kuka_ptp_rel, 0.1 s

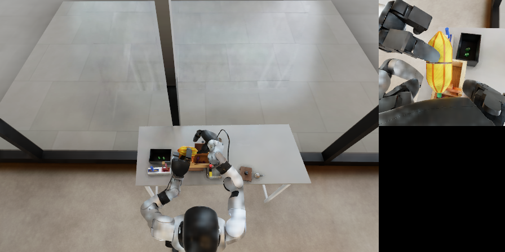R joints -85 -19 42 33 -3 56 36, 391 22 241, -27 66 -70, 96 27 -12, 62, tips -25 62 126, -24 133 118, -53 60 56. L joints -28 34 -49 -17 71 49 27, 361 74 227, 95 -8 -29, 23 -42 88, 45, tips 4 55 129, 4 109 133, 42 40 59. Camera -97 22 1204, 53 4 -85, 5 -100 -1

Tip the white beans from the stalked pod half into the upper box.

R: PTP_REL {A1 -0.07, A2 -0.06, A3 0.03, A4 0.07, A5 0.04, A6 -0.10, A7 0.17}
R: GRIP(69.2)
L: PTP_REL {A1 0.17, A2 0.06, A3 -0.01, A4 -0.15, A5 0.06, A6 0.01, A7 -0.03}
L: GRIP(0.0)
